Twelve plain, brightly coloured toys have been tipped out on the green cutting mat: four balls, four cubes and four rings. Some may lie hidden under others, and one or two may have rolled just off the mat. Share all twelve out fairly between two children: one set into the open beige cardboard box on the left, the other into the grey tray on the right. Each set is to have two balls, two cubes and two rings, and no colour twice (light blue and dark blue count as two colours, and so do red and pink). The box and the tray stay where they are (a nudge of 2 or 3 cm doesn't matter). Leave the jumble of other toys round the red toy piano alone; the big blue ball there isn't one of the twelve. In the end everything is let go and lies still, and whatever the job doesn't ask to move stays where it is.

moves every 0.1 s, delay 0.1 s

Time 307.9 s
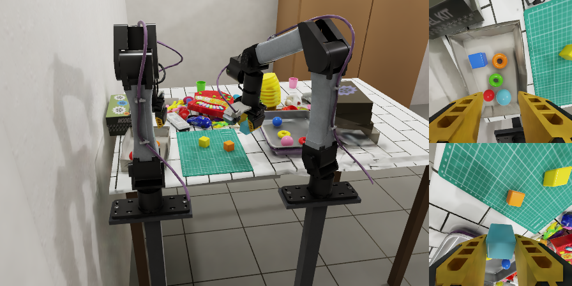C528 R532628519495599509434490574034 L453621515498599516598505483051

R566492540490526496490 L554506504484517500500
R565491540491526497490 L554505505485517501500
R565491540493526499490 L553502507490517501500
R565491538495526500490 L553502508493517501500
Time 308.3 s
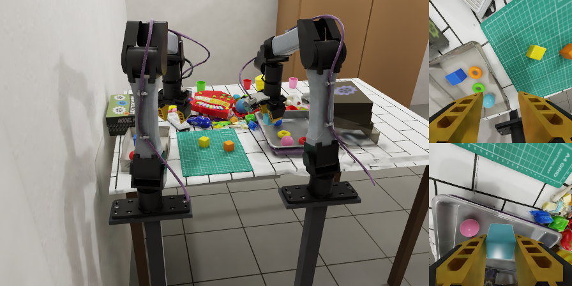C528 R557628537500600503463497593034 L475621519500600504591502459051

R565495549500527501490 L550506509496516501500
R564499559505528501490 L548509512497515501500
R549518544503522501490 L537516511498511501500
R535535524500516501490 L528521510499508500500
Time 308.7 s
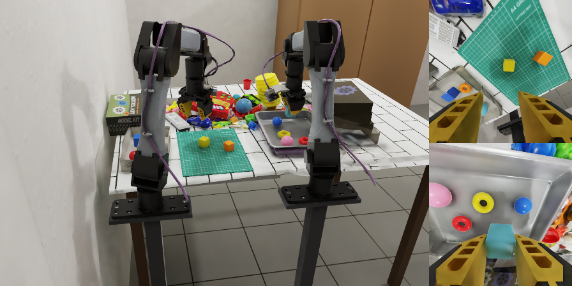C528 R575630552500600505487495599034 L489621522500600503584501446051

R517538505498509501490 L513524502498504501500
R506535498498505501490 L506524500497502501500
R502524496498503501490 L503520500
R501515498499502501490 L502519498
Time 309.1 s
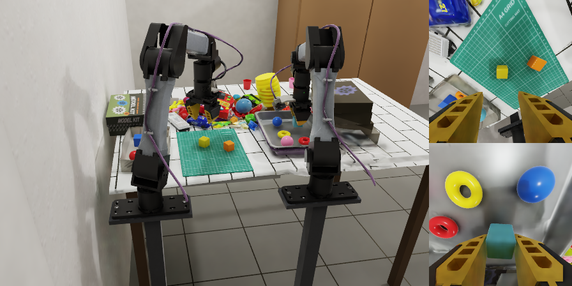C528 R579642550500600499492501600034 L491624523500600502583501444051

R501507501 L502518499
R501504502 L502516499
R501502502 L502516499
R501502502 L502516499
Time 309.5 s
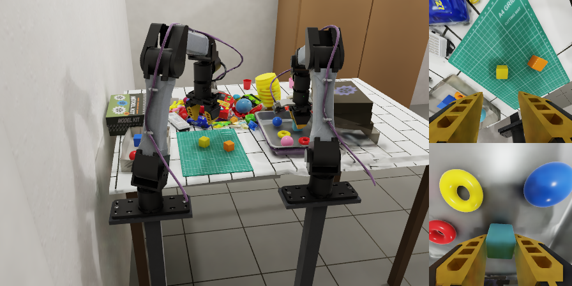C528 R579643550500600499492501600034 L491626522499600500583501444051

R501502501 L502514499
R501502501 L502508500
R501502501 L501502501
hold
